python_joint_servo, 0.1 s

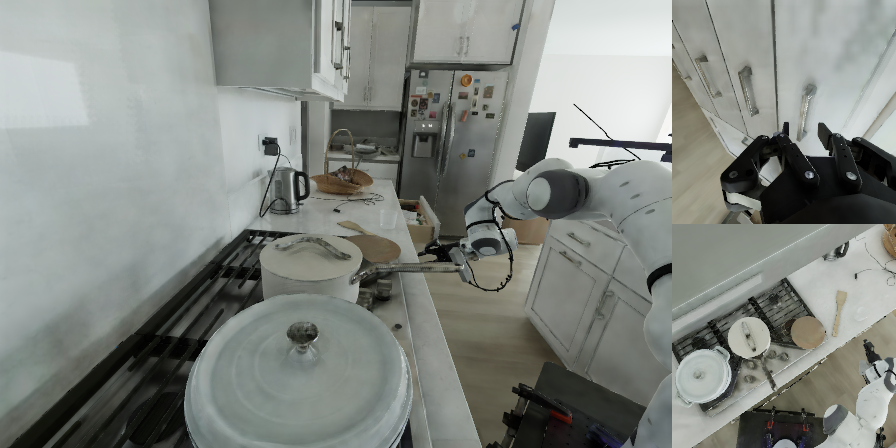R joints -43 56 -2 -81 94 135 -53, 664 -472 -126, 85 16 -50, 44 31 84, 44. Camera 196 586 426, 63 -69 -35, -73 -68 3
arm.servo_j([-0.758, 0.980, -0.026, -1.411, 1.637, 2.364, -0.932])
arm.gripper.move(0.044)

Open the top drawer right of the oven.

arm.servo_j([-0.765, 1.022, -0.020, -1.349, 1.629, 2.323, -0.918])
